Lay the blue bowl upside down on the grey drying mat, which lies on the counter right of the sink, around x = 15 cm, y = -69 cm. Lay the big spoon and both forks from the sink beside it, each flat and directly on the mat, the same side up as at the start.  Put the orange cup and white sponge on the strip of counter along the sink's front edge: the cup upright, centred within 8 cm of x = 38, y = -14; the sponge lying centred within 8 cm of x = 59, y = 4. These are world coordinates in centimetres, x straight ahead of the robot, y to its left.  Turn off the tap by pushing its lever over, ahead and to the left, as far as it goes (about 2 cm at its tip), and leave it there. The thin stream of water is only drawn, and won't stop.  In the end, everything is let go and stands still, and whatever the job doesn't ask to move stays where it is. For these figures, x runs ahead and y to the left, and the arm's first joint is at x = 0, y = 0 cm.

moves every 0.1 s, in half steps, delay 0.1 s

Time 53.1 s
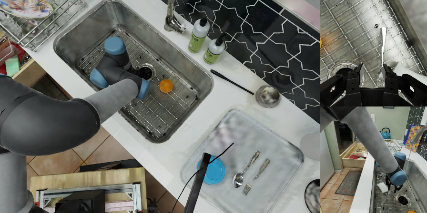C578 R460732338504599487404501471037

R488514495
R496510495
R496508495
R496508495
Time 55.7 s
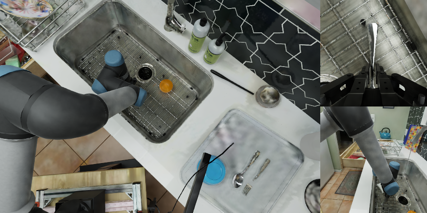C578 R456749334503599486403500475010

R529410494502506499490
R548404483502512499490
R561406476500514500490
R568410470500516500490
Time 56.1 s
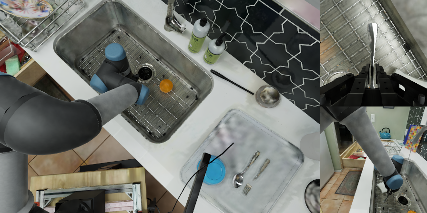C578 R462733332503599486402500480010

R570410468500516500490
R570410468500518500490
R571410470500518500490
R574406467500518500490
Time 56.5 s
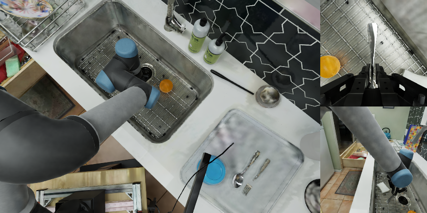C578 R475717327501599485400500490010

R579404466502518499490
R577404468502518499490
R574406470502516499490
R571408470501516502490
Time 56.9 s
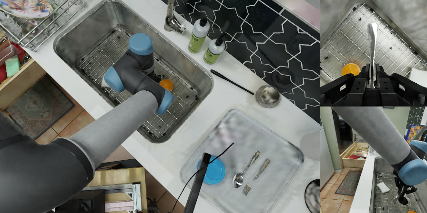C578 R488701321500599486400500501010

R573408469501516502490
R573410469500516500490
R572408471502516499490
R575406469502518499490
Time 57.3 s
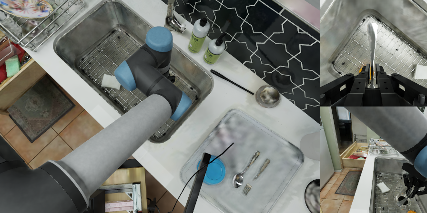C578 R501685315498599486401500511010

R577402468502518499490
R577402468500518500490
R573406469500518500490
R573408469500518500490
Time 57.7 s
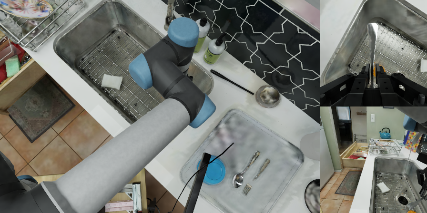C578 R515668309496599486403500522010

R573410469502516499490
R573408469502516499490
R570410468502516499490
R570408468500518500490
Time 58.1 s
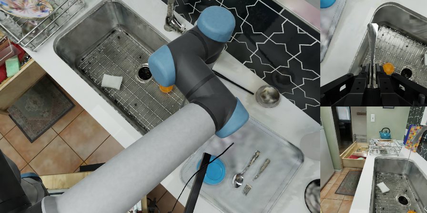C578 R528652303495599487405500533010

R571410470500518500490
R561426473500514500490
R547444479500510500490
R525472490
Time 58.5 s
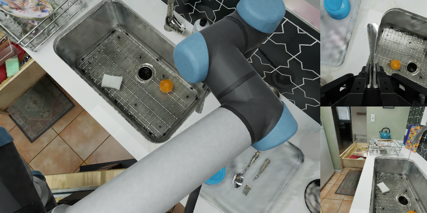C578 R540637298494599487409500542010

R512490495
hold
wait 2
R525518487500504500490
R591556443500510500490
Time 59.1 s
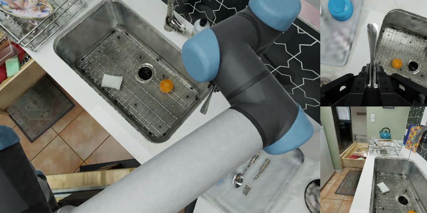C578 R543634297494599487410500543010

R672612379500518500490
R732662303500524500490
R659616353500516500490
R655630317500518500490
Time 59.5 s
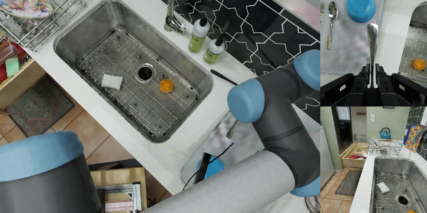C578 R573654274492599488415500553010

R657654272500522500490
R634634298500520500490
R596618309500518500490
R574608320500516500490
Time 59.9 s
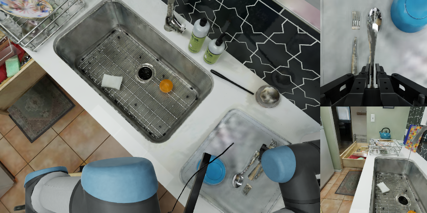C578 R597678239491599489422500563010

R569610316500516500490
R528548417500506500490
R506512479
hold
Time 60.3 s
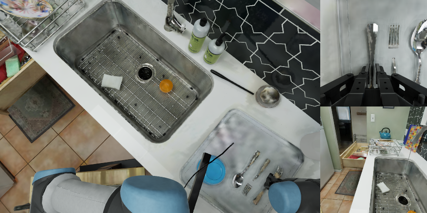C578 R607693215490599490427500568010

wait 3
R500506500
R500512500
R500512500500500500516
R500510500500500500516
R499506498500500500516
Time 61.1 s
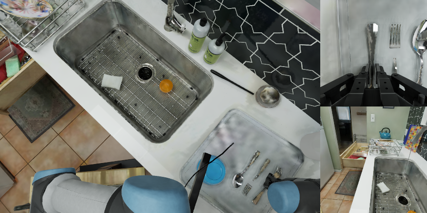C578 R607694215491599490427500568015

R497504500498500501507
R498480504
R499454511
R494432528502496499509
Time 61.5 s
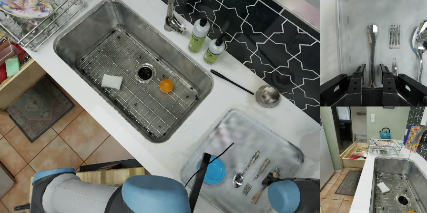C578 R607693215490599490427500568026

R489422543502494496509
R476416569501488494508
R465416583501486494500
R457418595501484494500
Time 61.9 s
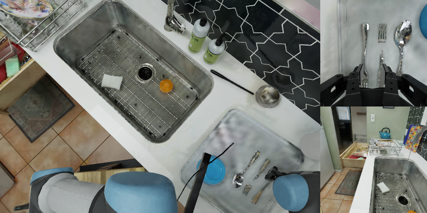C578 R604680223492599490424501565035

R455420597501484494500
R455420599501484494500
R455420599502484493500
R454420598502484493500
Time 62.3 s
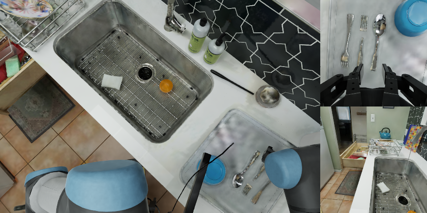C578 R596666241497599489418503557035

R454422598502484493500
R456424594501484494500
R459424591501486494500
R457422593501486494500
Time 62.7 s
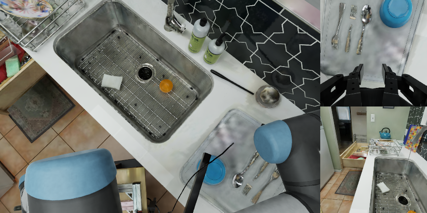C578 R588653258501599490413506548035

R455420597502484493500
R454418598502484493500
R454418598502484493500
R456420594501486494500
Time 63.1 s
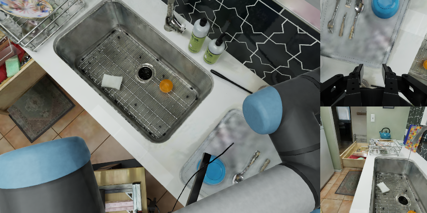C578 R580641275505599491409509540035

R457424590501484494500
R459424588501486494500
R457428590502486493500
R463438577502488496500
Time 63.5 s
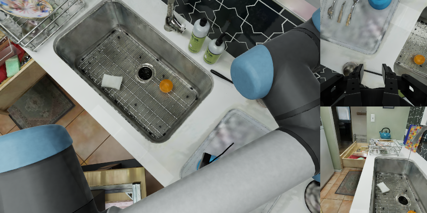C578 R573627292510599492406512531035

R468450565502488496500
R482472535500494500500
R491490518
hold
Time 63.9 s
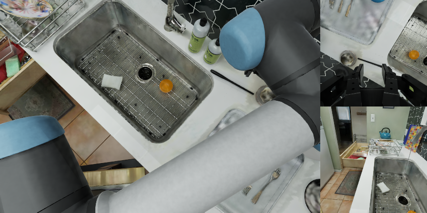C578 R568619302512599494404513525035

hold
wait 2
R498508507502498499500
R495534522500496497500
R489570546500494497500
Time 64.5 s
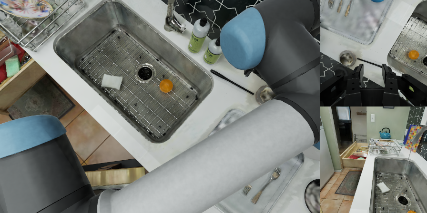C578 R568621303512599494404513525035

R478606570500492497500
R466640588500490497500
R448670597499486496500
R429690600499486496500
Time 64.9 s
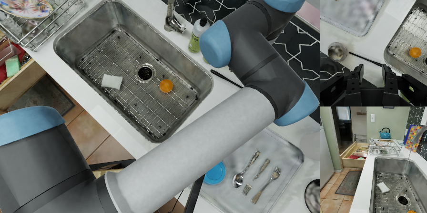C578 R564641316514599495403515520035

R407704598499484496500
R386710589501484494500
R369710574501482494500
R355704557501482494500
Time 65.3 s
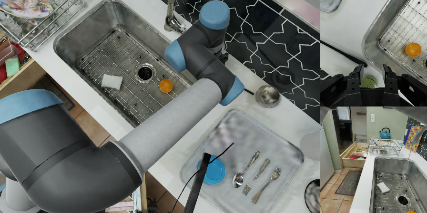C578 R546678333518598496402519510035

R350690538501484494500
R349672521501486494500
R356650505502486496500
R371626495500486497500
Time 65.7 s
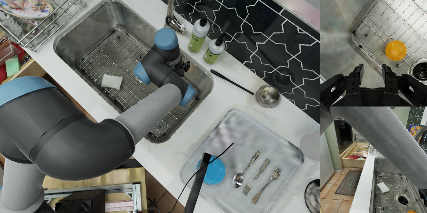C578 R519712340522597499402522500035

R390598487500490497500
R416570486500492497500
R447542489
R476520493
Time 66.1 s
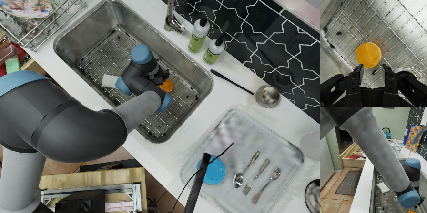C578 R501728338524597502403524494035

R495506497
hold
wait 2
R506538498
R516608494
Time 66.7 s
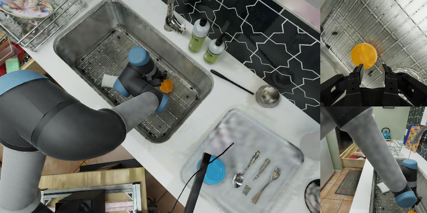C578 R499731338524597502403524493035

R521636491
R514590491
R506526498
hold
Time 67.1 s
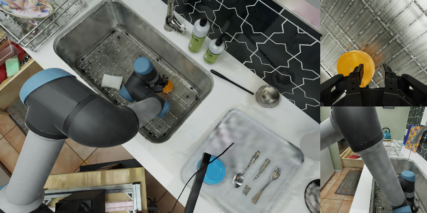C578 R502749337524597501403524493035

hold
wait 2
R502498499500500500465
R500498497500500500465
R500498497500500500467
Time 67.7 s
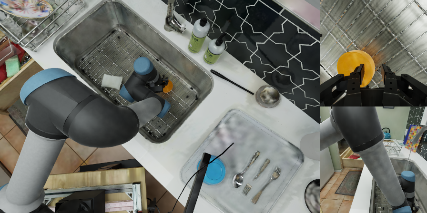C578 R502749337524597501403524493026

R500498500500500500482
R501498502500500500493
R501496502500500500493
R493474498502500499493
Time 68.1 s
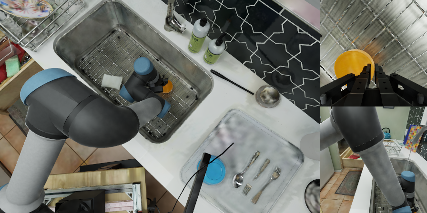C578 R502749336524597501403524493007

R485452494
R472428485500498500493
R462420477500496500493
R447410461500492500493
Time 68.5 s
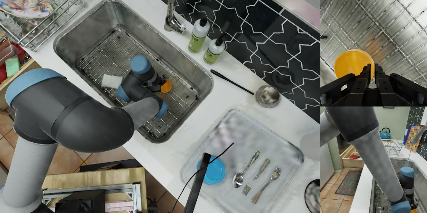C578 R498740334524597502403524493007

R436410451500490500493
R430408444500490500493
R429410442500490500493
R428410441502490499493
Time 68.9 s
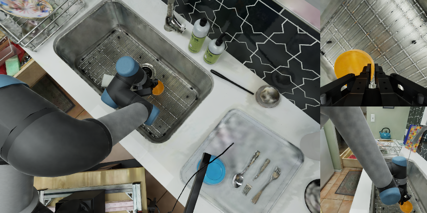C578 R487724325524597503404524487007

R428410441502488499493
R430414441500490500493
R433416444500490500493
R433418444500490500493
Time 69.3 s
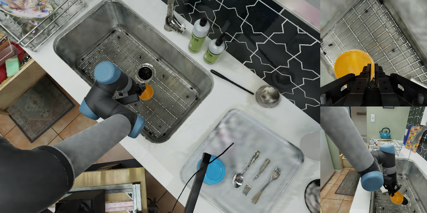C578 R475708314524597504405524481007

R429414442500488500493
R426412439500488500493
R426412439500490500493
R432418442500490500493
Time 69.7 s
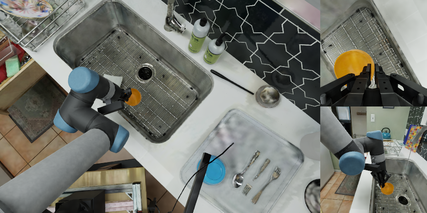C578 R462692303523597506406524475007

R437424446500490500493
R446436454500492500493
R453444461500494500493
R472468479
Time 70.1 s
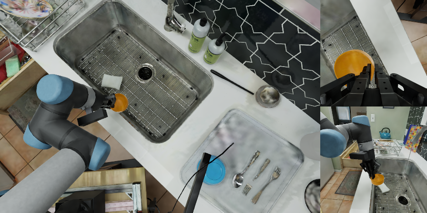C578 R451679293523597507408524470007

R487488490
hold
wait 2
R487522487
R463564461
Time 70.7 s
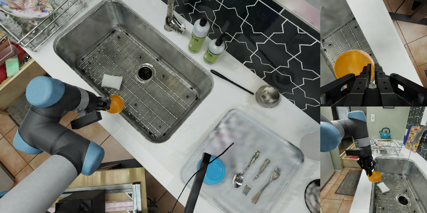C578 R449676291523597508408524469007

R440598433
R444588432
R471546462
R491512489
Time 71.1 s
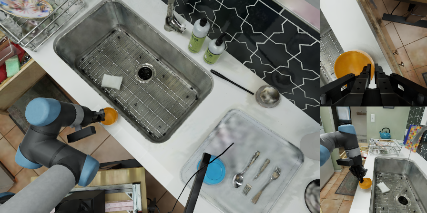C578 R440690281523597508408524469007

hold
hold
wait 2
R501506502
R501512502
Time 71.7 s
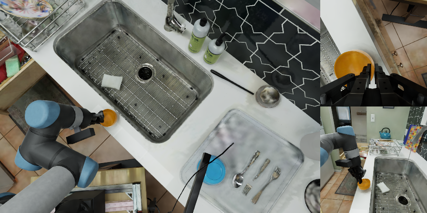C578 R439691280523597507408524469007

R500512500500500500519
R500508497500500500519
R500504497500500500519
R500502500500500500508
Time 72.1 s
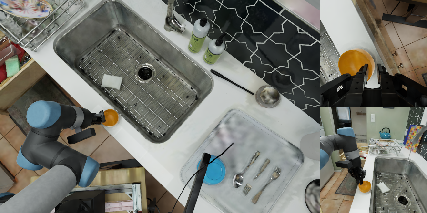C578 R439692281523597508408524469022

R497484500
R494466499500498500500
R499448506500494503540
R506446513500492503540
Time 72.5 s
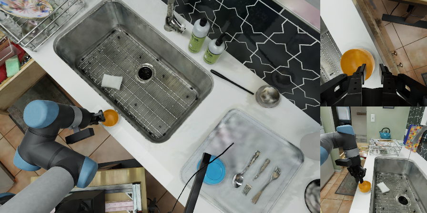C578 R439689280523597507408524468027

R521438529499486506540
R531434537499482506540
R541440544499480506534
R540450542499482506522
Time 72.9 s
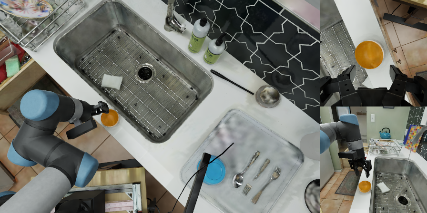C578 R443678285519598509411521459069

R537460539499482506511
R534464534498484507500
R521480522498490504500
R510492510
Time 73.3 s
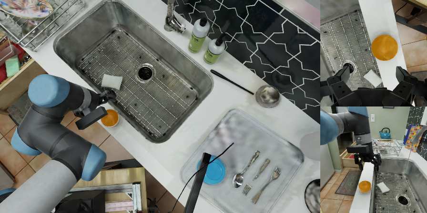C578 R449671292515598509415517450085

hold
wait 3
R499504508500496500500
R501518533497488503500
R501538567495474507500
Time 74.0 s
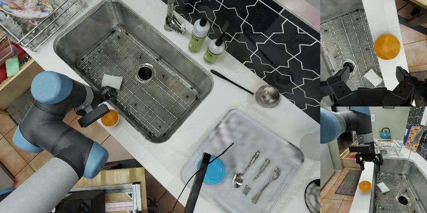C578 R450671294514599509416517448085

R499564599492462512500
R491590621493450516500
R483618633491444518500
R474642635492440519500
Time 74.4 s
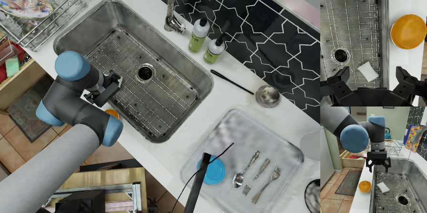C578 R449683312504600507431508428085

R466662629492440519500
R459672614495442519500
R453670594497448518500
R452656571498456517500
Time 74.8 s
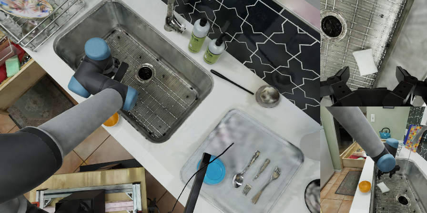C578 R443712335490599502462498407085

R459626547499466514500
R472582526499478508500
R486536511500490503500
R495510504
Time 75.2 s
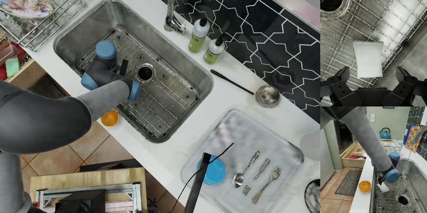C578 R437733343482598498481495402085

hold
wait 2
R492538506
R477608513500494500500
R470638514498492501500
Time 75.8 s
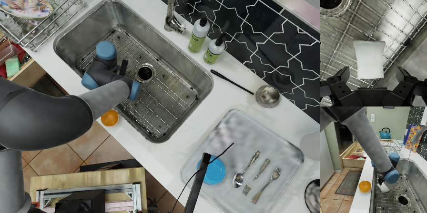C578 R436738344483598498482495402085

R479592507498494501500
R493528501
hold
hold
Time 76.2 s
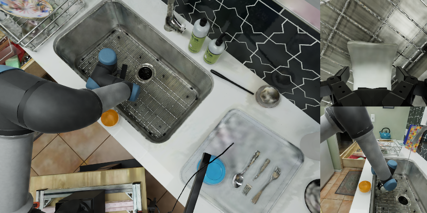C578 R433752345482598497485494401085

hold
R502498499500500500460
R503498500500500500460
R503498500500500500460
R503498500500500500460
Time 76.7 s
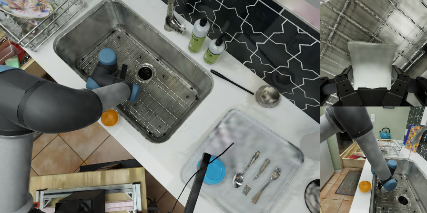C578 R433752345482598497485494401068

R503498500500500500460
R503498500500500500460
R506476501
R510452502
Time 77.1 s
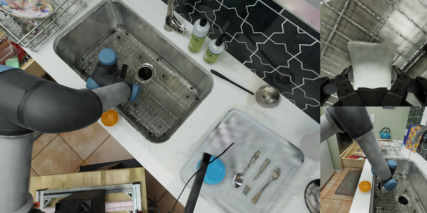C578 R433752345482598497485494401068

R515420503
R518406503
R521392503
R523388502
